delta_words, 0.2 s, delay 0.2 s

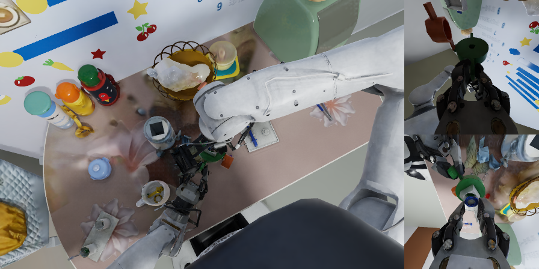R 30 690 156, -3 100 -4, -53 2 85, 29. L 3 747 97, 48 -17 86, -87 0 48, 8. Camera 914, 0 97 26, 100 0 0

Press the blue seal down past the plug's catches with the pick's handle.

R right 1 down 4 near 1 tipaway 1 cw 7 tipright 1 close 3 L up 1 away 2 tipaway 3 tipright 1 close 8
